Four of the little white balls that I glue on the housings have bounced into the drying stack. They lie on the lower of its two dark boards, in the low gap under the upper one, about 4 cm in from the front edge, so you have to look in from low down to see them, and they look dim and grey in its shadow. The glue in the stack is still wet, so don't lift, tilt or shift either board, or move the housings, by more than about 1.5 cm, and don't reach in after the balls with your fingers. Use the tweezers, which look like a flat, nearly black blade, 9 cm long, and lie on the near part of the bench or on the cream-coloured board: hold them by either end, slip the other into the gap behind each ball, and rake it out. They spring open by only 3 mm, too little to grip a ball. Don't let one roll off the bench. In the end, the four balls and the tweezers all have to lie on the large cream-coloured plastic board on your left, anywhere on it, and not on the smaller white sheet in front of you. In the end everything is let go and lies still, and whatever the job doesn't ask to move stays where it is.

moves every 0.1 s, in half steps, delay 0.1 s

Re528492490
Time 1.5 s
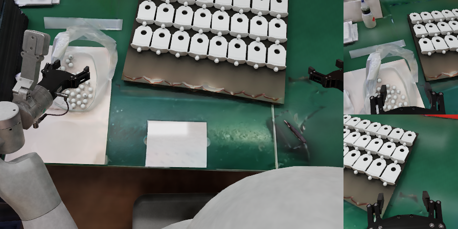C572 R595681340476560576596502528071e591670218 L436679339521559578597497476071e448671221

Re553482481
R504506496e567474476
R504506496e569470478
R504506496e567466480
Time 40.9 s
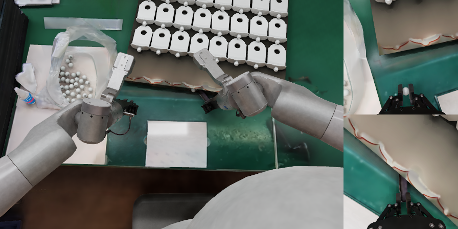C572 R525722330479594527580501560009e606640274 L465716328515587547596499471011e403636242

R496500498502468498492 L432500464490512505490e470460466
R494498496502472500492 L434500464490512505490e474460467
R487502489502482500492 L434502464490510505490
R483504485504492500492 L434502462490512505490
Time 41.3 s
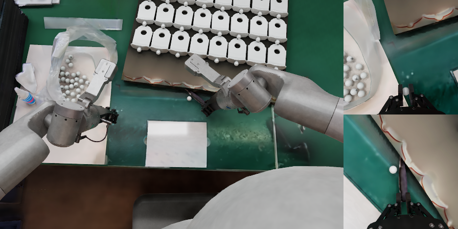C572 R523723329473594522565501576009e606635277 L452716321517590540593499463011e397627236

R475504475e494498504 L432502464492512504490
R472504467e494500504 L430502466492512506490
R483500481 L457500478494506504490
R492498492 L463506484496502502490
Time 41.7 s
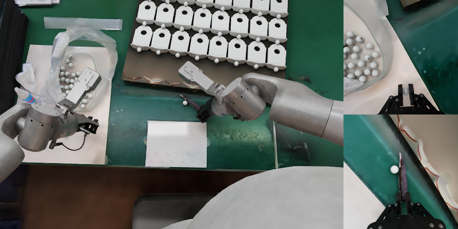C572 R519723325473593523563499577009e606635278 L442717314518592534589499455011e394620232

L465512480496504502490
L457514478496504504490
L475510483
L479512487
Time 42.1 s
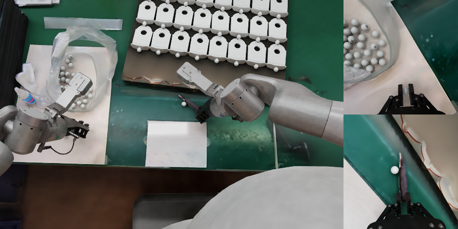C572 R518723324472593523563499578009e605635278 L434718311517593531588500452011e392616230

L483514487
Re500488508 L481514487
Re500486508 L485512489
R500498506 L487510491498502500490
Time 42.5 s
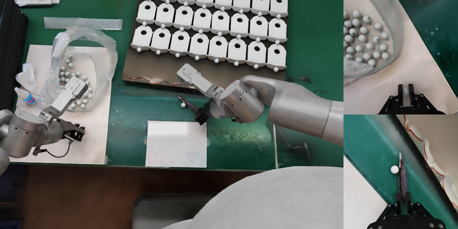C572 R518724323472593523563500578009e605634278 L431720310517593531588500452011e392615229

L489510491
L488510493
L487510491
L489508491
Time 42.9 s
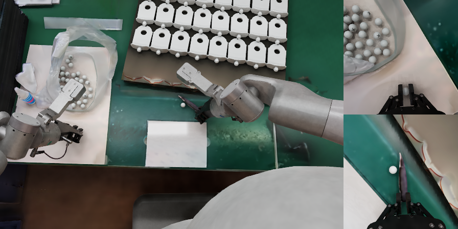C572 R518723324472593523563499578009e605634279 L430722309518593531587500451011e392615228

L494504492
L498502496
L498502496
L498502496
L498502496
hold
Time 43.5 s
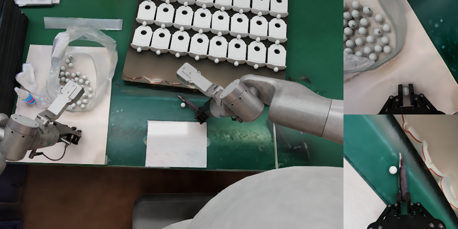C572 R518723324472593523563500578009e605633279 L429722308517594531587500451011e392615228

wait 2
R518494495500506502492 L500500500500500500522
R536488492500512502492 L500500500500500500522
R557488487498518500492 L510480501500500500519
R565488482498520498492 L520458501500500500505
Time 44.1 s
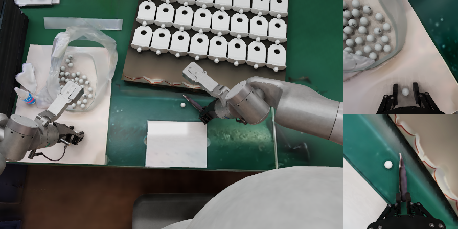C572 R522722323473593525567500574009e609633276 L429722307517594530587500451030e392615228

R569492480500522498492 L539448510
R569498480500522500492 L551452515504502498500
R571502478498522500492 L565468518506504496500
R573502480498522500492 L571484518508506496500
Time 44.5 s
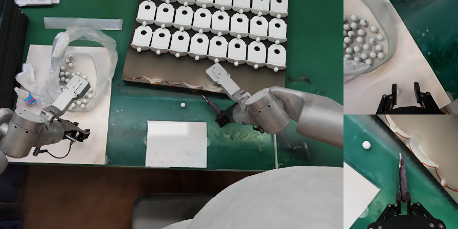C572 R535720320477593528578500563009e619632269 L436714308517594531587500451032e392613228

R571502480498522500492 L575494518508506496500
R571502480498522498492 L573496518506506496500
R571502480500522498492e537496450 L575498518506506494500
R571502480500522498492e537494448 L575496520506504494500
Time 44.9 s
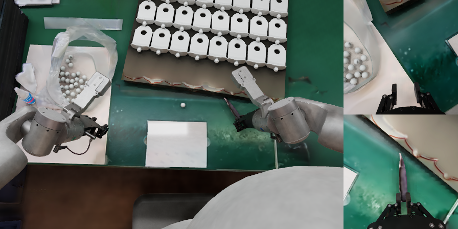C572 R549720317482593531587500550009e627630261 L449713312520592534585501448032e393619231

R573506474498522500492 L575496518506504494500
R571504476498522500492 L575496518508506494500
R573502478498522498492 L573498518508506496500
R571502480498522498492 L573498518506506496500e527550519
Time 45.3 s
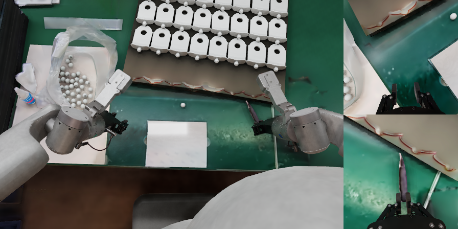C572 R562720313487594533593500536009e634627252 L463714315524589538584500445032e397627236

R565502484498520500492 L575498516506506494500e529550518
R559502487500518500492 L573500516506504494500
R537502510500512500492 L569500516506504496500
R516502531500508500492 L571500516506506496500
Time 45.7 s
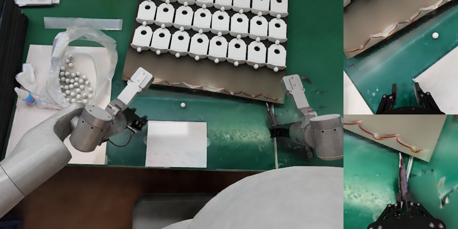C572 R574721311492594534597500523009e637623247 L477714318528587540582500443032e402636240

R499500552 L571498518506506496500
R489500559 L571498518506504496500
R485500559e475530527 L571498518506504494500
R485500555e475528525 L571498516506506494500
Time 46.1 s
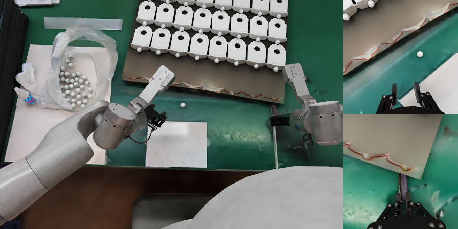C572 R575721320493594534598500520009e635625250 L490714322532585543580500440032e409643245

R489504527 L567502520506504496500
R494502506 L561506521506504496500
L541504514
L523512513
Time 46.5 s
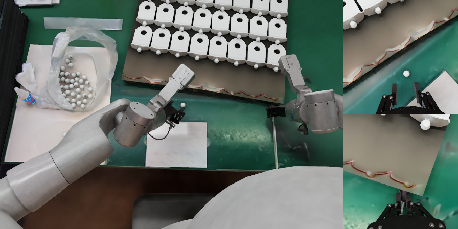C572 R573722325493594534598500520009e633628253 L501715325536582545578500438032e415648249

L517520517
L517522517
L515516513
L511512511
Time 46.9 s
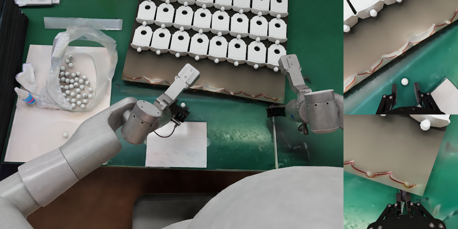C572 R573722325493594534598500520009e633628253 L505719327536582545578500437032e419650251

L509508510
L509508510
L509506510
L508506508
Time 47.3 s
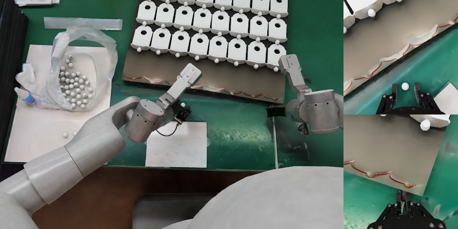C572 R573722325493594534598500520009e633628253 L506722329536582545578500438032e421651253

L506506508
L506504508
L504500506
L504498504
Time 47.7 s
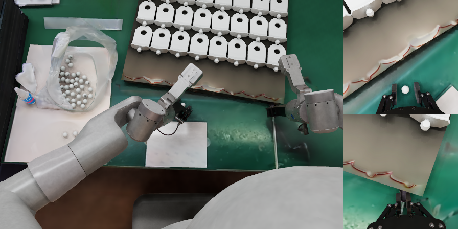C572 R573722325493594534598500520009e633628253 L507724330536582545578500438032e422651253

L504498502
L502498502
L502498502
L502498502
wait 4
R488502503498498498492 L500502500500500500468
R474504505496498498492 L500504500500500500468
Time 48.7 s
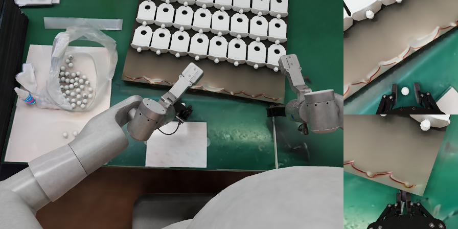C572 R573722325493594534598500520009e632628254 L508723330536582545578500437027e423651254

R462502508496490500492 L500502500500500500479
R460500506498484500492 L500502500500500500490
R460500504500480500492 L490482497500500500490
R456500502500476500492 L478462493500500500490
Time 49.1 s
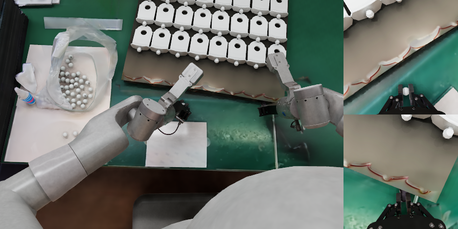C572 R566722326491595531596500529009e629630257 L507723330536582545578500437010e422651253

R460500502500470500492 L457458490498500502490
R462500502500466500492 L447466487
R470500500502466500492 L437480485496500504490
R474500499502466502492 L435492484494500504490
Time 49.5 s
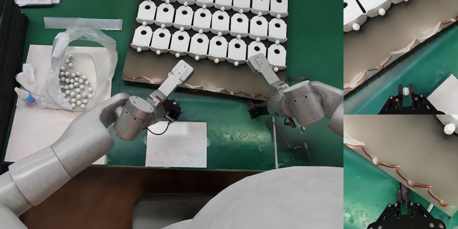C572 R558722326484594529587500549009e627630261 L499717328535583544578500437010e415646251

R484502499502464502492 L433498482492498504490
R490502501502464500492 L433498484494498504490
R492502498502470498492 L433500482494500506490
R490500497502474500492 L433502482494500506490
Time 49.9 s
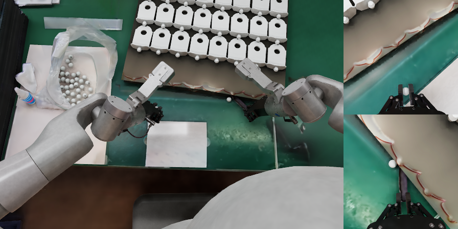C572 R554723325476594524571500570009e627628263 L486716324533586540578499437010e408640247

R481500489500482502492 L433500482494500506490
R481502483502492502492 L433500484494500504490
R475504475 L433500484494500504490
R472506469 L431500484494500506490
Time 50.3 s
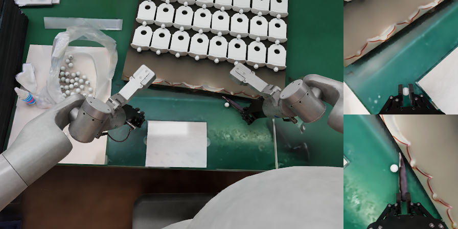C572 R551723322473593523563500577009e627626264 L473716320530589536578499437010e402634242

R481504479 L431500482494500506490
R489502491 L433498482494500506490
L433500482494498506490
L433500484494498506490
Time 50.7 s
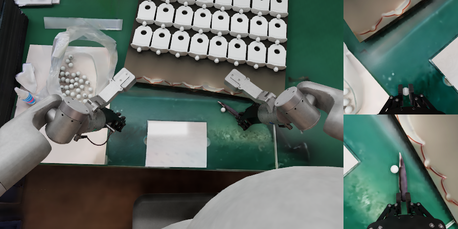C572 R548723319472593523563500578009e626628264 L460717317526591532578499437010e397627238

L433502484494500504490
L431502484494500504490
L455502490
L464508492
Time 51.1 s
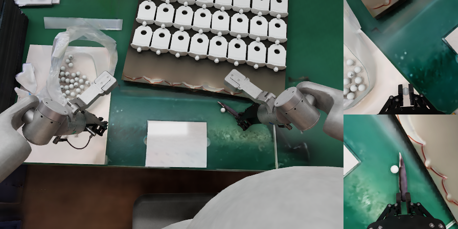C572 R548723319472593523563500578009e626628264 L448717313524593528578499437010e394621235

L463512490498500502490
L455516486
L475510491
L479512491
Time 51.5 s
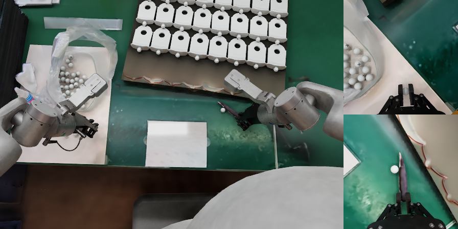C572 R548723319472593523563500578009e626628264 L441719312523593527578500437010e394619233

L481512491
L479514491
L486510493
L488510493
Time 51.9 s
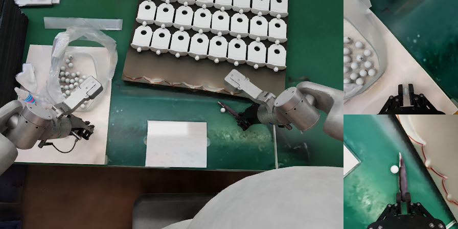C572 R548723319472593523563500578009e626628264 L438720311523593527578500437010e393618232

L488510493
L486510493
L486508493
L490506495
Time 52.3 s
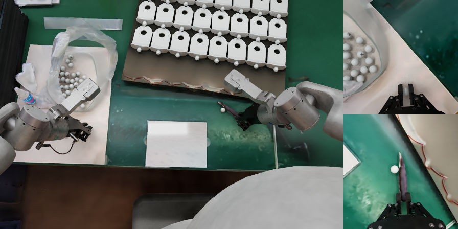C572 R548723319472593523563500578009e626628264 L436722311523593527578500437010e393618232

L496504496
L498504496
L498502496
L498502496
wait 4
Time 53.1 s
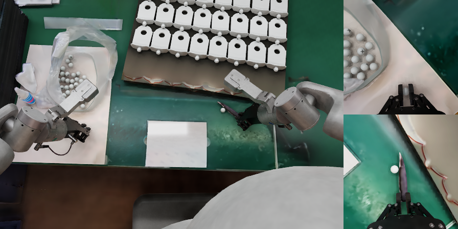C572 R548723319472593523563500578009e627627264 L435723310522594527578500437010e393618232

hold
R519490487 L500500500500500502523
R537480474 L500500500500500502523
R556478471 L514480499500500500519
R565480474 L524460501
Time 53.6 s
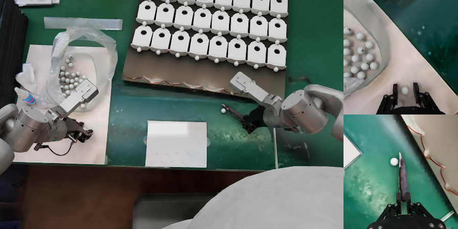C572 R552721316472593522563500578009e630625260 L435722310522594527578500437030e393618232

R573484480 L540450506
R573488484 L551452509
R575490486 L563468511504500496500
R575488486 L571482512506502496500
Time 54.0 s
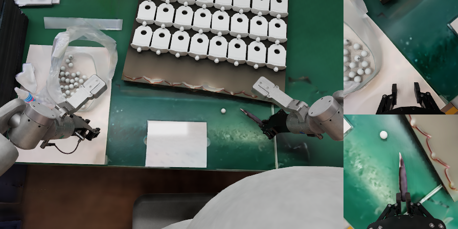C572 R565718312472593522563500578009e637618252 L443714310522594527578500438032e393617232

R575488486 L573494508506502496500
R573488484 L574498506504500496500
R573490484 L572502506504500496500
R575490484 L577500508504502494500
